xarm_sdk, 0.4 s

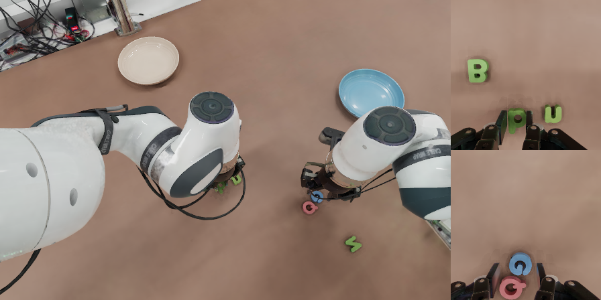R 158 -215 34, -1 1 -100, -74 -67 0, 46. L 304 -1 33, 0 0 -100, 2 -100 0, 23. Camera 89 106 759, 37 -21 -91, -48 -88 1
right.set_servo_cartesian([157.6, -215.1, 33.9, 180.0, 0.5, -47.8])
right.set_gripper_position(466)
left.set_servo_cartesian([304.2, -1.2, 33.3, -179.8, -0.1, 1.0])
left.set_gripper_position(235)

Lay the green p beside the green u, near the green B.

right.set_servo_cartesian([157.9, -216.2, 19.2, 179.6, 0.1, -48.2])
right.set_gripper_position(469)
left.set_servo_cartesian([305.1, -3.1, 21.3, -180.3, -0.1, 0.5])
left.set_gripper_position(0)
